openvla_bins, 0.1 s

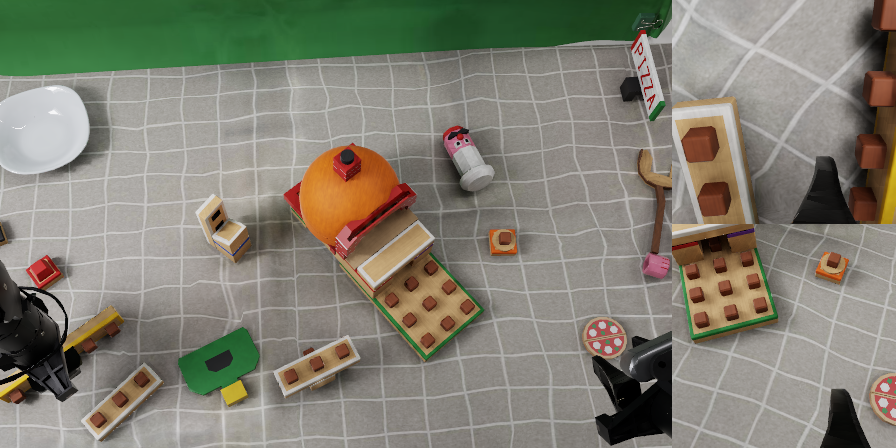R 280 132 765, -29 -32 90, 91 -38 16, 39. L -317 150 890, 3 39 92, -62 -71 33, 45. Camera 929, 0 -38 -92

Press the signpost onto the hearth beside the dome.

128 128 128 128 128 128 103 125 134 122 134 139 124 114
